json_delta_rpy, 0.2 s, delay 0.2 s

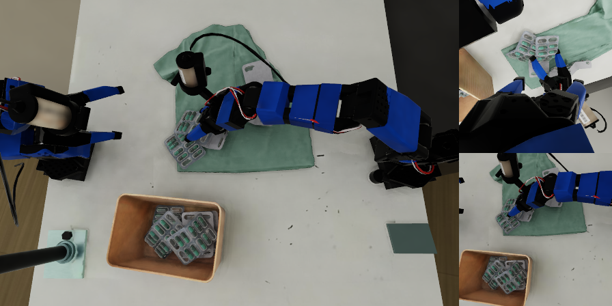R 71 58 27, 13 63 -76, 91 -39 -16, 53. L 25 169 134, 9 -66 -74, 95 -16 26, 59. Camera -108 -38 498, 23 7 -97, 3 -100 -7

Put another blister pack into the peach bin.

{"right": {"position": {"x": -0.6, "y": 0.1, "z": -0.4}, "rotation": {"roll": 0.1, "pitch": 0.0, "yaw": 0.4}, "grip": 0.41}, "left": {"grip": 0.51}}
